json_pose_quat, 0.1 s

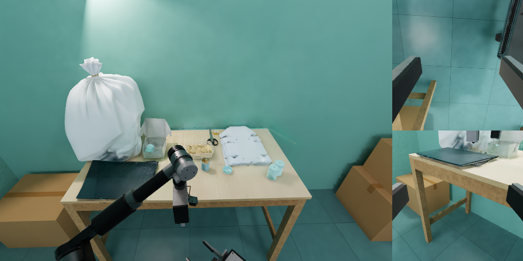R 423 1 101, 71 70 -11, 70 -71 0, 69. L 532 56 137, 0 -1 -100, -100 -9 0, 55. Base. Camera 138 1 769, 83 1 -55, 1 -100 -1
{"right": {"position": [0.423, 0.001, 0.101], "rotation": [0.254, -0.688, -0.283, -0.619], "gripper": 0.069}, "left": {"position": [0.532, 0.056, 0.137], "rotation": [0.004, 0.738, -0.675, 0.002], "gripper": 0.055}, "base": [0.000, 0.000, 0.000]}

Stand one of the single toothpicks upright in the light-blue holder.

{"left": {"gripper": 0.054}, "base": [0.009, -0.005, 0.000]}
